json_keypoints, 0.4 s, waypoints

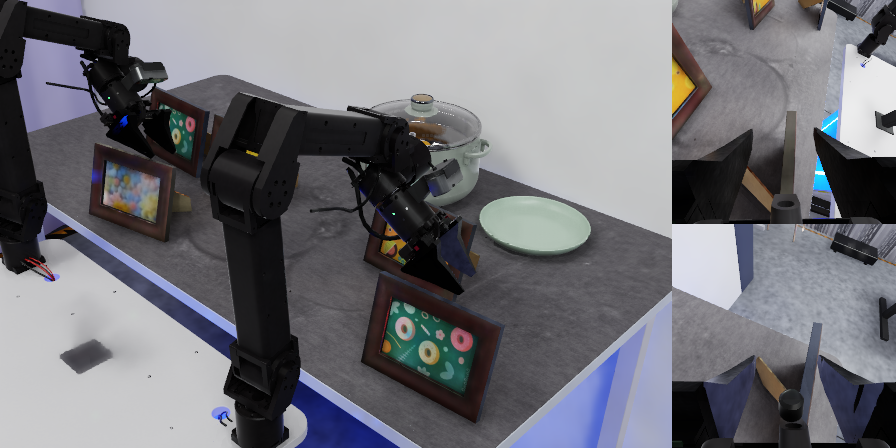R 278 -407 163, 14 -77 -63, -93 -32 18, 62. L 251 231 153, 5 -79 -61, -92 -27 29, 61. Camera -496 -897 772, 63 59 -50, 68 -73 1
{"right": {"points": [262.0, -315.0, 238.2, 316.3, -394.1, 155.3, 240.5, -419.9, 170.3]}, "left": {"points": [245.8, 325.9, 226.1, 214.2, 219.7, 165.0, 288.3, 241.8, 141.5]}}

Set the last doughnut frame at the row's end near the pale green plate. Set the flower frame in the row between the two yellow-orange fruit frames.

{"right": {"points": [271.5, -358.7, 234.2, 300.2, -455.7, 157.5, 220.3, -460.1, 177.6]}, "left": {"points": [247.6, 317.5, 228.0, 207.8, 210.8, 172.5, 284.1, 225.3, 149.2]}}
